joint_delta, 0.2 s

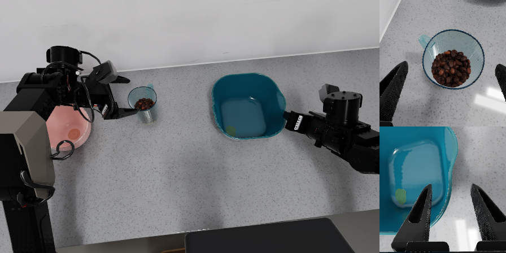R joints 8 98 -42 -21 0 23, 399 -269 116, 69 16 -70, -12 -94 -33, 45. L joints -6 134 -117 41 -51 56, 491 175 142, 24 -78 -57, -96 -28 -1, 99. Camera 130 44 728, 39 -4 -92, -10 -100 0

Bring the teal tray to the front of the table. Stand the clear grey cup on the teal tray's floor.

R503567486452498503488 L484516524448496478501
